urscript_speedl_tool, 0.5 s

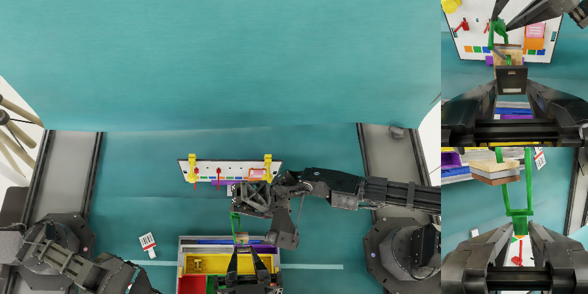R 23 830 223, -65 76 -7, -76 -64 5, 16. L 37 869 134, -5 22 98, 100 -2 5, 29. Camera 1031, -2 91 42, 100 2 0

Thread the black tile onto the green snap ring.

speedl(in_tool([0.000, 0.000, 0.000, 0.00, 0.00, 0.00]), a=5) # right
rq_move(255) # right
speedl(in_tool([-0.001, 0.000, -0.004, -0.01, 0.00, 0.00]), a=5) # left
rq_move(178) # left
